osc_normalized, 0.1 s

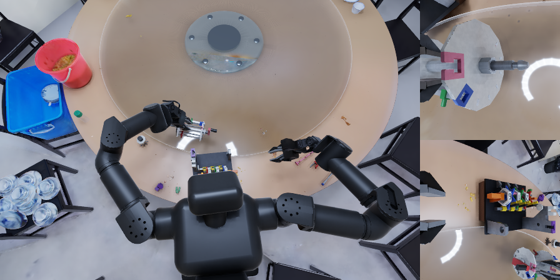R 259 -312 221, 0 64 -76, 100 0 0, 33. L 496 101 145, -10 -44 -89, 97 -25 2, 30. Camera 10 4 1258, 33 -1 -94, -9 -100 -2

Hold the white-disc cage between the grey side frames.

[0.000, 0.000, 0.000, 0.000, 0.000, 0.000, 0.36, 0.000, 0.007, -0.006, 0.000, 0.000, 0.000, 0.42]
